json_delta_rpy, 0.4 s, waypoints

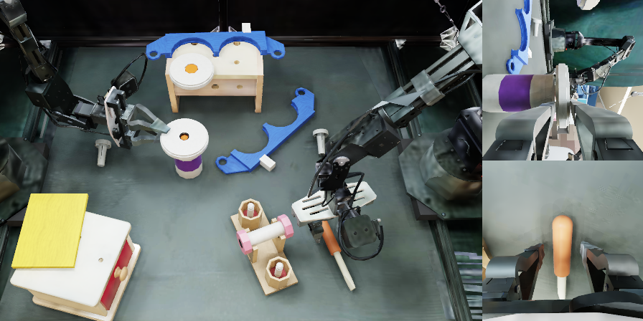R -120 -205 17, -24 -7 -97, 30 -95 0, 41. L 58 115 110, -26 -97 -1, -1 -1 100, 16. Camera -500 -11 857, 55 -3 -84, -2 -100 2

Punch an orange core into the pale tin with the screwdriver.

{"right": {"position": {"x": 0.1, "y": -0.1, "z": 0.0}, "grip": 0.67}, "left": {"position": {"x": 3.0, "y": 0.2, "z": -4.7}, "rotation": {"roll": 0.0, "pitch": 0.0, "yaw": -0.2}, "grip": 0.00}}
